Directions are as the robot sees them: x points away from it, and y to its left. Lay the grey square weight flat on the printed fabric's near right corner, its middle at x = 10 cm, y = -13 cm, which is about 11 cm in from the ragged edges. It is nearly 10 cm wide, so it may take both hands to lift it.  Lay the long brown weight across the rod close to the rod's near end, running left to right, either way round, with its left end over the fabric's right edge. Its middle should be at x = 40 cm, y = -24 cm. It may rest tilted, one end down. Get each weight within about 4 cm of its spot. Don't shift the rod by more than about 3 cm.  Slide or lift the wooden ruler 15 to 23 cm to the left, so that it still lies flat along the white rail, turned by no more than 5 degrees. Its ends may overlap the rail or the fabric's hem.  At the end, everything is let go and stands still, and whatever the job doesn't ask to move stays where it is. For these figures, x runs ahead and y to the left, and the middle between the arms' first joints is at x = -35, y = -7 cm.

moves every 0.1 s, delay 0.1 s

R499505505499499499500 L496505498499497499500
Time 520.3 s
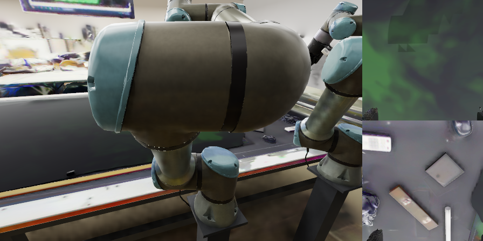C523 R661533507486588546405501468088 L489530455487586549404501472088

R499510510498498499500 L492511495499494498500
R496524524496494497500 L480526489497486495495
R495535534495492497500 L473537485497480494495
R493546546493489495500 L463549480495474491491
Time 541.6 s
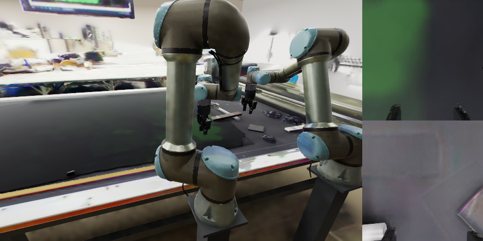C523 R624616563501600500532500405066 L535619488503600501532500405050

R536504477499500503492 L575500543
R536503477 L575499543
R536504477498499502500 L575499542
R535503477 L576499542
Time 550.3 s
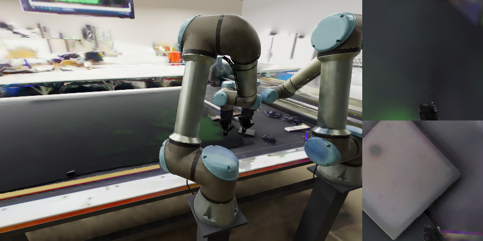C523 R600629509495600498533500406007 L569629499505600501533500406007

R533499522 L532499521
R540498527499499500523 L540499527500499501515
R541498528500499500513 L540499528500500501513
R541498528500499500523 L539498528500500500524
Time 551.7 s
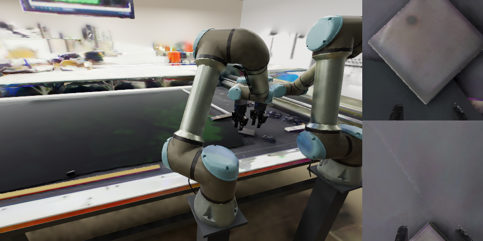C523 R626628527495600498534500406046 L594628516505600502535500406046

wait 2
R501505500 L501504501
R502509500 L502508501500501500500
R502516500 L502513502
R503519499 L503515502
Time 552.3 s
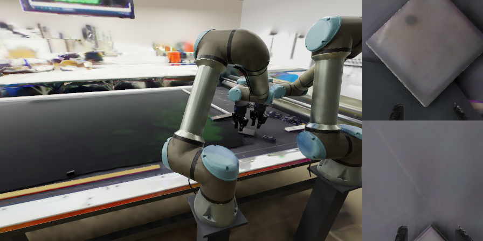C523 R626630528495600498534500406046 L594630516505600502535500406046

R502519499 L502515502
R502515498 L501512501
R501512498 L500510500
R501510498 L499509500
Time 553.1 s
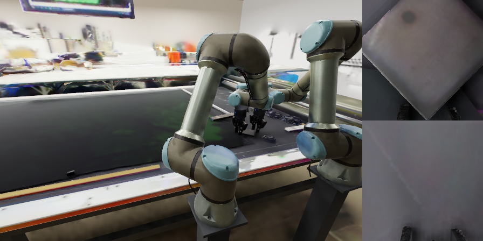C523 R627637528495600498534500406037 L595636517505600502534500406035

R501500498499500500488 L500499500500500500490
R500500499 L500497500
R500499500500500500493 L500497501500500500493
L500497500
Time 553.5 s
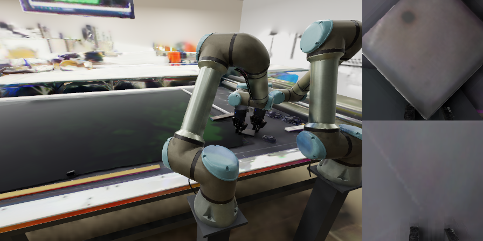C523 R627637528495600498534499406025 L595636517505600502534500406025

R499499500500500500493 L500497501500500500493
L501497501
R499499500500500500492 L501497501500500500492
R498499500500500500494 L502497501501500500494
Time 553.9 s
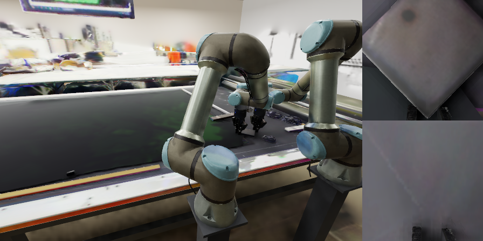C523 R627637528495600498534499406021 L595636516505600501534500406021

R498499500500500500487 L502497501501500500487
R498499500500500500487 L502497502501500500487
R498498500500500500480 L502496502500500499480
R498498500500500500480 L502496502500500499480
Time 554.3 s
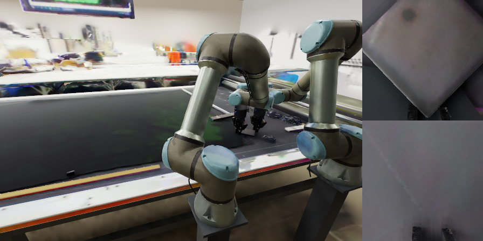C523 R627637527496600498533499406020 L595636516504600501534500406020

R498497500501500500480 L502495502501500499480
R498497500 L503494502
R498495500 L503492502
R498495499 L504490502501501499482
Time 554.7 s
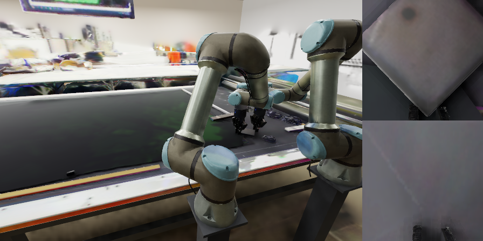C523 R627636528496600498533500406020 L594636516504600501534500406018

R497492499 L504488502501501499482
R497490500 L504486502501500499482
R494486498 L501482500
R491483496 L498479498
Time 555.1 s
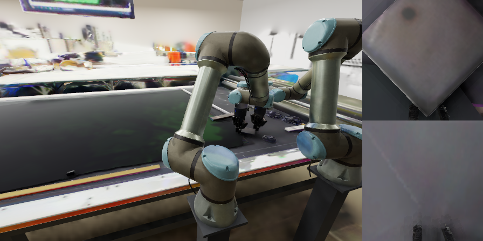C523 R627634527496600498533500406019 L594633516504600501534500406018

R481486489 L488482492
R474492484 L480488487
R463498476 L470493479
R459499472 L465494475
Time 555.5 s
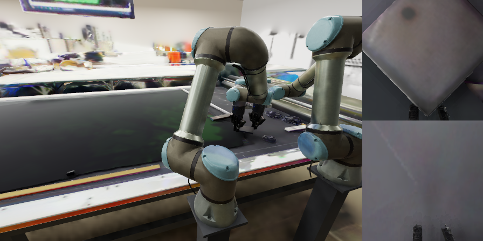C523 R621630523496600498533500406019 L588629512504600501534500406018

R456499470 L462495474
R457499471 L464495475
R463500476 L470495479
R469500479 L475495482
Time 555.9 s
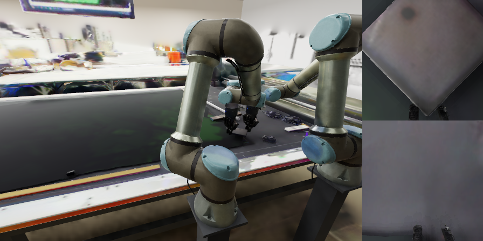C523 R607630514496600498533500406019 L574629502504600501534500406018

R479500487 L486495490
R485500490 L491496494
R492500495 L499496499
R495500497 L501496501
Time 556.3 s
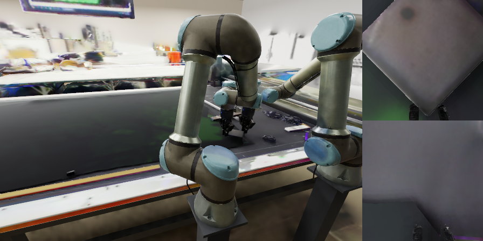C523 R601630509496600499533500406019 L568629497504600501534500406018

R497500499 L504496503
R497500499 L504495503
R497500499 L504495503
R497500499 L504496503
R497500499 L504496503
R497500499 L504496503
R497503499 L504499503
R497507499 L503503503
R497509499 L503508502
R498510498 L503509502
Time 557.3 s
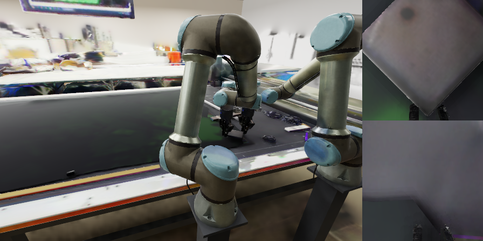C523 R600631509496600499533500406019 L567630497504600501534500406017

R498508498 L503508502
R498507498 L503506502
R498506499 L503504502
R498506499 L503504502
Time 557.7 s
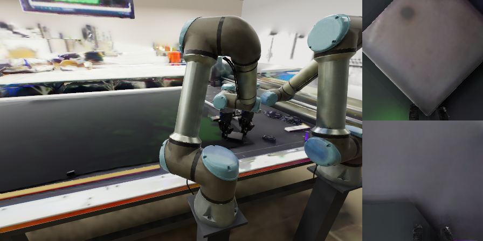C523 R600633509496600499533500406019 L567634497504600501534500406017

R498504499 L503501502500501499514
R499502499 L502499502
R500501499499499501517 L501498501500501499519
R501501500499499501519 L499499500501500500512
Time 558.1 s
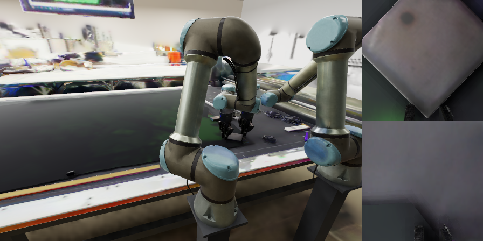C523 R600635509496600499533500406013 L568635497505600501534499406028

R502499500499500501540 L497497500501500500519
R504497501500500500531 L496495500501500500514
R505490501500500500521 L496488500500500500516
R504485501500500500509 L496483499
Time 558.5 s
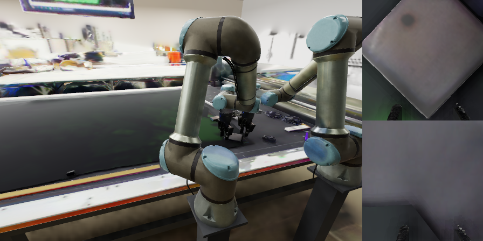C523 R601634509495600498533500406047 L567634497505600502534500406050

R506468502500500500510 L494465499500500500510
R507454504500500500508 L492453498501500499508
R510444505501500500514 L491443498501500499514
R510445504501500500507 L491444498501500500508
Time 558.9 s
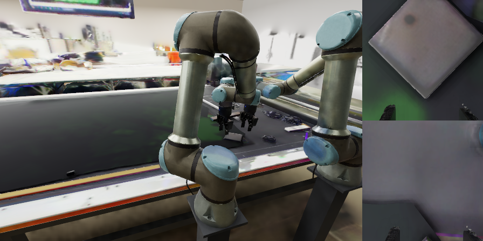C523 R603622510495600498533499406060 L564622496505600501534500406060

R508458504501500500509 L493455499500500500510
R505470503 L494468499
R502487502 L497485500
R501493501 L499492501
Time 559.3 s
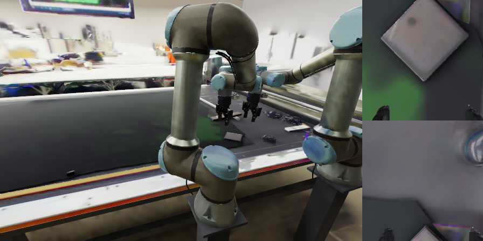C523 R606608510495600498533500406070 L562608495505600501534499406070

L500498501
L500498501
hold
hold
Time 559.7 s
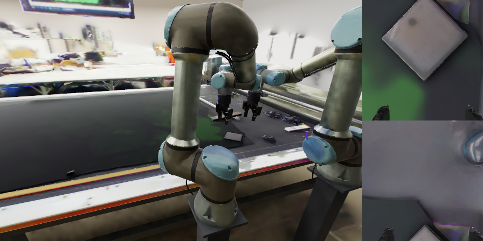C523 R606607510495600498533500406070 L562607495505600501534499406070

hold
hold
hold
hold
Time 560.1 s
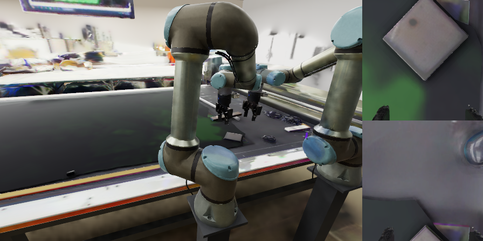C523 R606607511495600498533500406070 L562607496505600501534500406070

hold
hold
hold
hold
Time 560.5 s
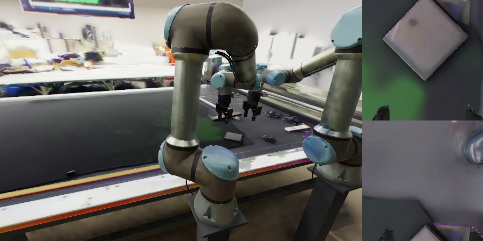C523 R606607511495600498533500406070 L562607496505600501534500406070

done
